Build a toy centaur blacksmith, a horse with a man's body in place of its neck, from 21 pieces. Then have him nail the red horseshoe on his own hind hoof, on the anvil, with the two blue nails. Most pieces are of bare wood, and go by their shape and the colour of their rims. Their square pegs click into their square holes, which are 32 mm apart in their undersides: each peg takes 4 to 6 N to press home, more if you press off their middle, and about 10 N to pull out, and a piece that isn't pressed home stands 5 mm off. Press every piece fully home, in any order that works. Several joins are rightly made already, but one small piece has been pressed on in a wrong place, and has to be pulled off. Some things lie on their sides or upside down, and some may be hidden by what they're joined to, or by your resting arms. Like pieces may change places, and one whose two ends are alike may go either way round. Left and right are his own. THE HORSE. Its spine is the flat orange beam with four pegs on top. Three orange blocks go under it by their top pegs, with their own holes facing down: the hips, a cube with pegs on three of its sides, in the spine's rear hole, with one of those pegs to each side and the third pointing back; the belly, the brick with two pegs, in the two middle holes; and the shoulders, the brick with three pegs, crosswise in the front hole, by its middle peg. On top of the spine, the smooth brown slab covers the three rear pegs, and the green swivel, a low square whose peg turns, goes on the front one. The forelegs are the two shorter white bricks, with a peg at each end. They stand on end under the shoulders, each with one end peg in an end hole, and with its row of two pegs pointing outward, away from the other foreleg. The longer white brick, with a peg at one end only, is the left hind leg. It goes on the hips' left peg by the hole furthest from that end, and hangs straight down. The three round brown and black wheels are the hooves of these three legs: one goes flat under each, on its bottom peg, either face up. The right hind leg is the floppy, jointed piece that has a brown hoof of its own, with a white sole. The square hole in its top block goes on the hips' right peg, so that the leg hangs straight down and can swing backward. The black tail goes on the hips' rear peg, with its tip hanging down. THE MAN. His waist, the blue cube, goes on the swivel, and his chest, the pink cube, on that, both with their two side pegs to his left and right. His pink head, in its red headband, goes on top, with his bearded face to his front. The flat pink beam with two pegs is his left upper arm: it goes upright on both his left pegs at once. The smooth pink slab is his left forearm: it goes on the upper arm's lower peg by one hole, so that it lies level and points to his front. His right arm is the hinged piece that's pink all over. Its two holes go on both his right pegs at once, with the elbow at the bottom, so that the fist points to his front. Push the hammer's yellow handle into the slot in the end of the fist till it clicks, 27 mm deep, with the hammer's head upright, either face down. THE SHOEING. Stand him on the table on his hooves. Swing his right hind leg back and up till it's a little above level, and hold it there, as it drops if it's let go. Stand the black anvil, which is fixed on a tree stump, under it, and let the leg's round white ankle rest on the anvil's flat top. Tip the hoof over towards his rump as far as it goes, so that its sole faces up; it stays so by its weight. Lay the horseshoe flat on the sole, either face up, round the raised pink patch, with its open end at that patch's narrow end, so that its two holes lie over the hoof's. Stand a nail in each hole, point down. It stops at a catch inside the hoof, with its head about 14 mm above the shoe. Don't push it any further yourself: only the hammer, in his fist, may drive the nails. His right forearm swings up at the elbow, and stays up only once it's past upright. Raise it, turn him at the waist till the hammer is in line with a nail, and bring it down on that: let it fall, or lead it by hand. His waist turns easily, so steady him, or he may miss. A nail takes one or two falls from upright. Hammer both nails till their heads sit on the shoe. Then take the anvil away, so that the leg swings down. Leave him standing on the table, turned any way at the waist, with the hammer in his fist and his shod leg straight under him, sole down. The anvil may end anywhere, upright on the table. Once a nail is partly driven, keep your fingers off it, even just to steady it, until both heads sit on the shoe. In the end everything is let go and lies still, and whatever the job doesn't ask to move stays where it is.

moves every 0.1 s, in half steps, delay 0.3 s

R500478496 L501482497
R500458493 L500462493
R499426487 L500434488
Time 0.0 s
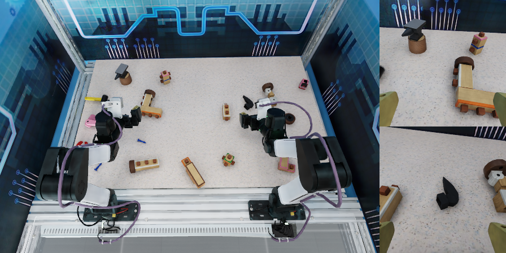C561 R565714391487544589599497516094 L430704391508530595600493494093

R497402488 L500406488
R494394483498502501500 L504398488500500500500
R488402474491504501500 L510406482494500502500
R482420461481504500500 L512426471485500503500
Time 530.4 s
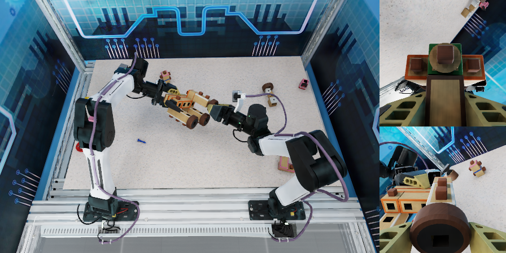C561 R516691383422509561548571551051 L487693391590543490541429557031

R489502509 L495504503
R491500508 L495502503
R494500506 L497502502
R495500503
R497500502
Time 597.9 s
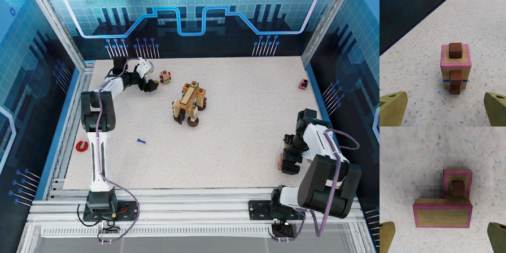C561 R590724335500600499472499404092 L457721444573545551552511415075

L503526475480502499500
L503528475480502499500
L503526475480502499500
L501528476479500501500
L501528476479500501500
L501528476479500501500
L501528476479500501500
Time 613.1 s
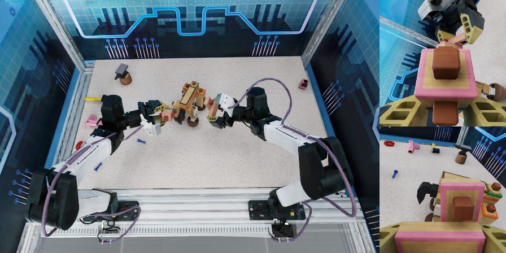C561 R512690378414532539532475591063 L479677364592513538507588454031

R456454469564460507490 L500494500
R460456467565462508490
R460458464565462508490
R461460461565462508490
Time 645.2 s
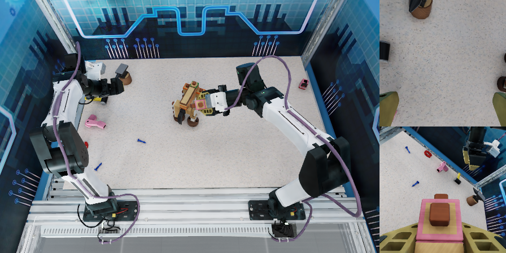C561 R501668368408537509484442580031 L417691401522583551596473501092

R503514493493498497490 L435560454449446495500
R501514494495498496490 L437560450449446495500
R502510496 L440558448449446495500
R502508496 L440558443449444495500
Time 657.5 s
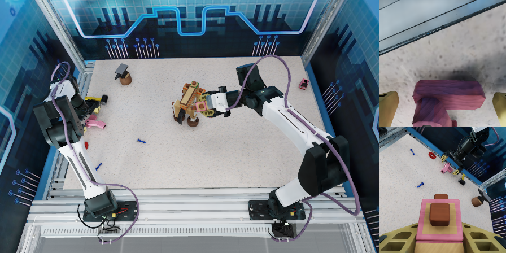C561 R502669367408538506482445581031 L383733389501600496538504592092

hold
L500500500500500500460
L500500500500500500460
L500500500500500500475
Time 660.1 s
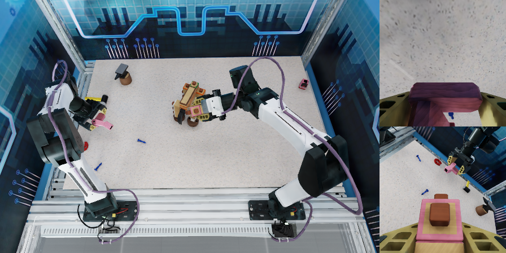C561 R497669362408538500477445580031 L402715380520597511556479580061

R497502492 L591426494549542476490
R498502494 L593428490550542475490
R500502496 L593426490550542475490
R500502496 L594424487552542474490
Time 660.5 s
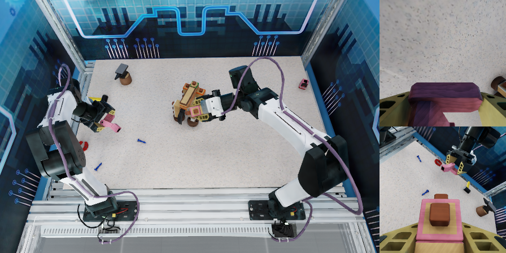C561 R496669362408538499477445580031 L415708376534592522564461566061

R500502496 L592422488552542474490
R500502496 L593422486551542472490
R500502496 L593422486551540472490
R500502496 L594422483553540471490
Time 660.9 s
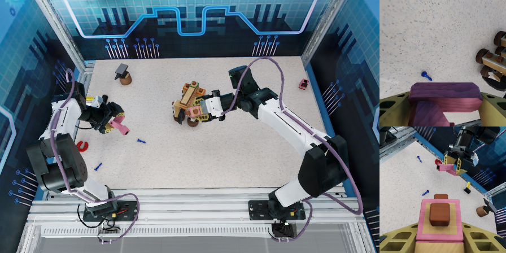C561 R496669361408538499477445580031 L428702373548583529568444547061

L594422480553540471490
L592418481553540471490
L592416481554540470490
L591416479554540470490
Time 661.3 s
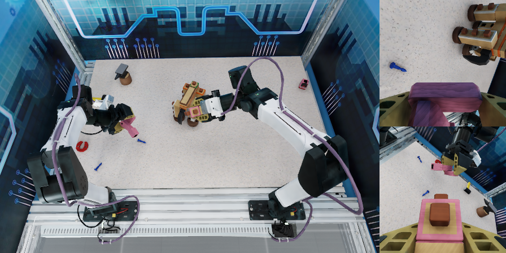C561 R496669361408538499476445580031 L441697369563571531567430526061

L589416476554540470490
L589414476554540470490
L588414474553540468490
L587414473552538467490
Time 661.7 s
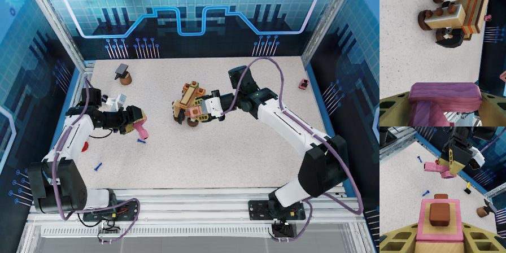C561 R496669361408538499476445580031 L454690365576558530560420503061

L586412471551538465490
L583410470551538465490
L558418479544528472490
L551420479543526475490
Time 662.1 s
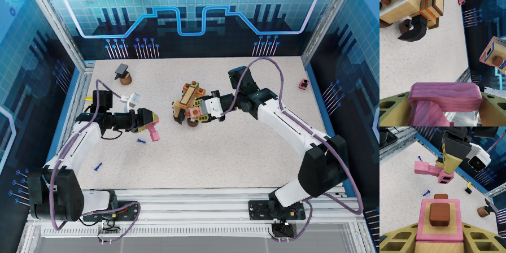C561 R496670361408538499476445580031 L468685361586545524549415480061

L546424480541524476490
L549428473540526477490
L535434477535520480490
L532442487530514483490
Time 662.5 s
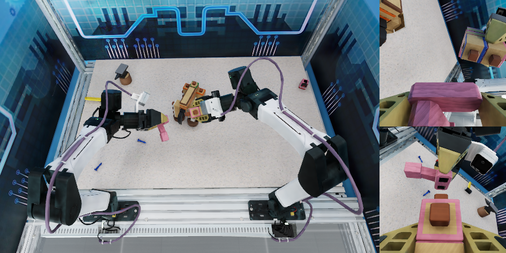C561 R496670361408538499476445580031 L477680358593533518537414464061

L528450492525512487490
L529456493521510489490
L525462498520508490490
L523466502518506491490
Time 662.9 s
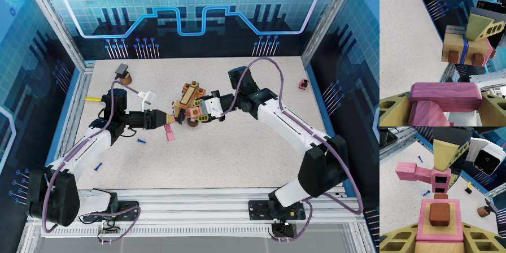C561 R496670361408538499476445580031 L483676356596526514530416455061

L521466503518504491490
L522466505519502493490
L518466505519502493490
L512468504517500494490
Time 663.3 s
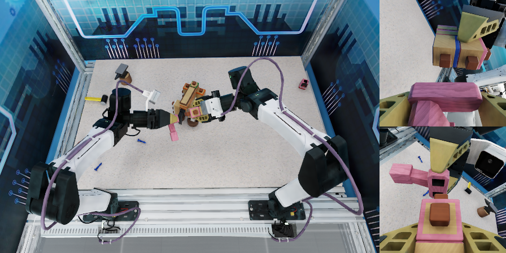C561 R496670361408538499476445580031 L486675356597524511526416453061

L508468505518500495490
L505468504518500495490
L504468502518502495490
L504468502518502495490
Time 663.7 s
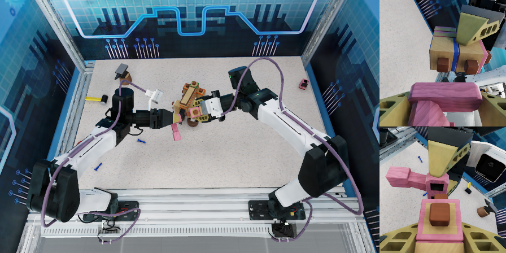C561 R496670361408538499476445580031 L488675356597523510525415453061

L504468502518502495490
L504468502518502495490
L504468502518502495490
L506468501518502495490
L504468502518502495490
L504468502517502494490
L504470502516500495490
L504470502516500495490
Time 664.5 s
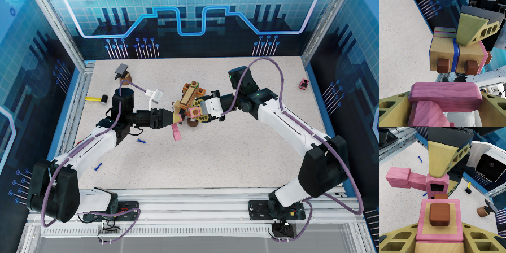C561 R496670361408538499476445580031 L488675356597523510525416453061

L503474501514500496490
L503474501512500497490
L503476501512500497490
L502476499511500498490
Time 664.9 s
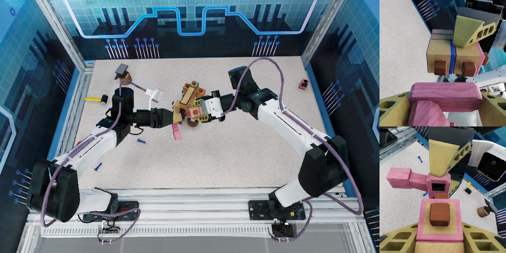C561 R496670361408538499476445580031 L489674356597522511525417451061

L502476499511500498490
L502476499509500496490
L502476499509500496490
L502476499509500496490
L502476499509500496490
L502476499509500496490
L502476499509500496490
L500478500509500496490
L500482500508500497490
L500486500
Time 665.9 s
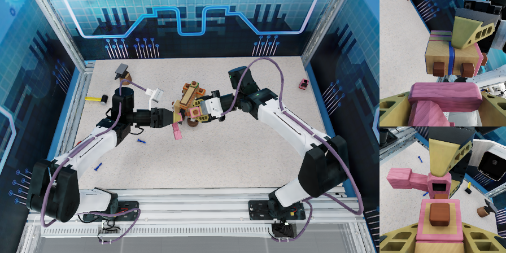C561 R496670361408538499476445580031 L489673356597522511524417450061

L500488500
L500488500
L500488500
L500488500
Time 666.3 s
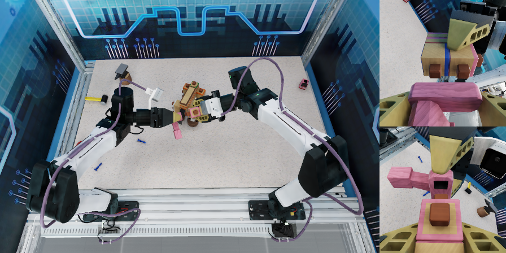C561 R496670361408538499476445580031 L489672356597521511524418448061

L500488500
L500488500
L500490500
L500492500
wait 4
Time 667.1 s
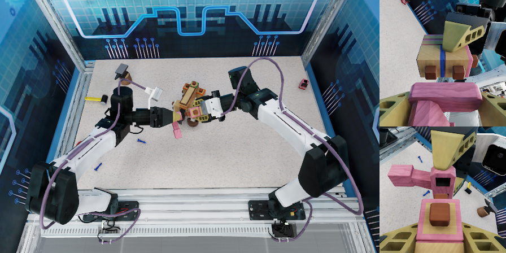C561 R496670361408538499476445580031 L489671356597520512523419447061

L504500502
L509502503
L515502505501500497490
L516504506
L515508509
L516514511
L512518511493496500490
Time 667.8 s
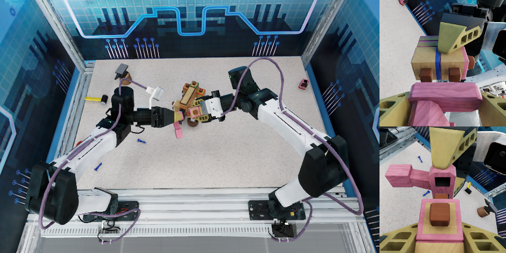C561 R496670361408538499476445580031 L490669356598519511522420445061

L508520512493496500490
L503520512494496502490
L502524511492498503490
L501526509491498504490
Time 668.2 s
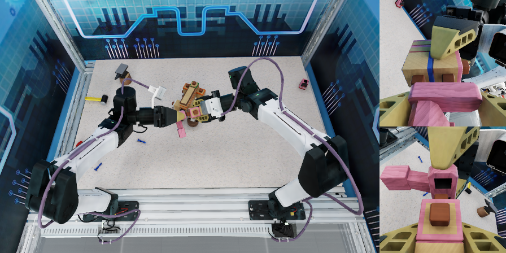C561 R496670361408538499476445580031 L492668356598517512521420444061

L500526507491500504490
L502526506492500503490
L502526506492500503490
L502526506491500504490
L502526506491500504490
L502526506491500504490
L502526506491500504490
L502526506491500504490
L500522504492500503490
L499516503
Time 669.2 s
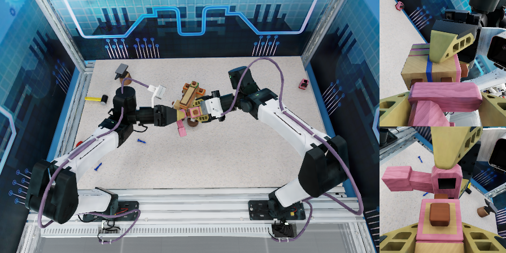C561 R496670361408538499476445580031 L493668356598517513521420443061

L498510501
L497508499
L497506499
L497506499
